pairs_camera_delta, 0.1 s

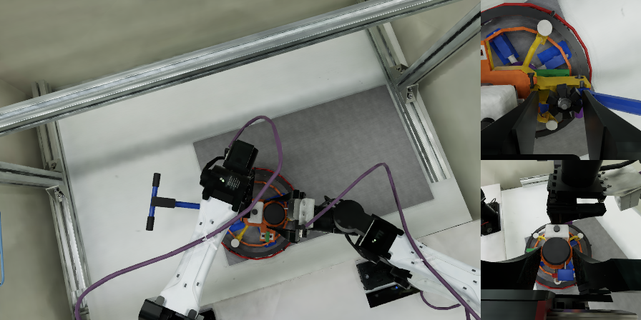R 80 131 795, -96 -6 29, 11 -98 16, 62. L -27 123 815, 1 18 98, -99 -13 3, 51. Camera 956, 0 -19 -98

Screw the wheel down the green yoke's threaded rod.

R: position x=+0 y=+0 z=+0 rotation rx=+0.1 ry=-0.1 rz=+0.0 grip=-40 | L: position x=-2 y=+0 z=+5 rotation rx=-0.4 ry=-3.7 rz=-16.5 grip=-1
